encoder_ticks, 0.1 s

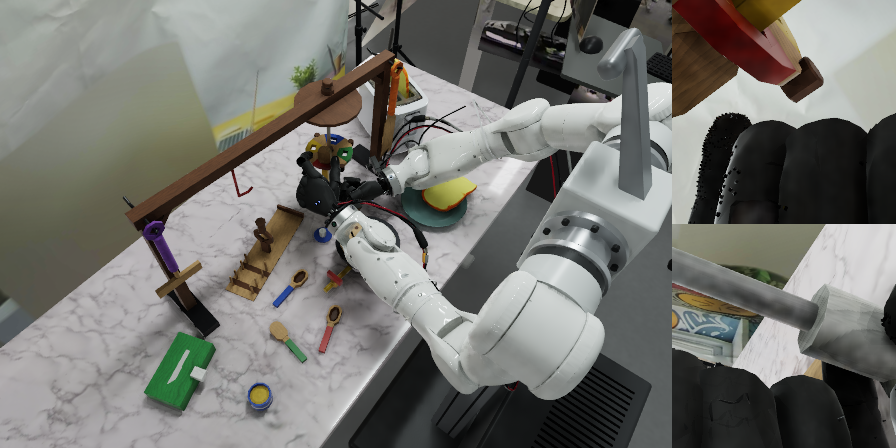R joints -45 -63 3 -42 -138 42 -23, 577 -104 50, 87 11 -48, 5 -99 -13, 20, tips 22 -138 206, 32 -152 190, 12 -122 113, 25 -126 115, 25 -115 98. L joints 83 -102 -73 -74 46 -10 23, 553 -50 225, 38 -91 18, 92 38 0, 43, tips -22 140 194, -11 187 199, -8 130 109, -4 126 98, 9 126 85. Camera 41 551 1052, 36 -46 -81, -79 -61 0
1532,1328,2084,1566,482,2527,1782,20,22,-138,206,32,-152,190,12,-122,113,25,-126,115,25,-115,98,2998,892,1215,1208,2568,1932,2305,43,-22,140,194,-11,187,199,-8,130,109,-4,126,98,9,126,85

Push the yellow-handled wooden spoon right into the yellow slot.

1532,1328,2084,1566,482,2527,1782,0,21,-138,206,32,-152,190,12,-122,113,25,-126,115,25,-115,98,2985,884,1219,1233,2574,1931,2317,46,-22,140,194,-11,187,199,-9,130,109,-4,126,98,9,126,85
